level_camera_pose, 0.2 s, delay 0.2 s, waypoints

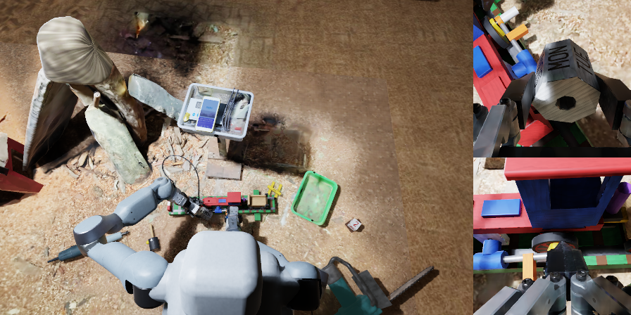R -16 1452 323, 0 75 66, 100 -1 2, 0. L -167 1424 297, 58 79 -22, -53 16 -84, 51. Camera 1568, 0 92 40, 100 0 0
R496863331500575566600499502000 L458856324558579478447516416051

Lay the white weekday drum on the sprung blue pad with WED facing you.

L462853330572566478464509407010
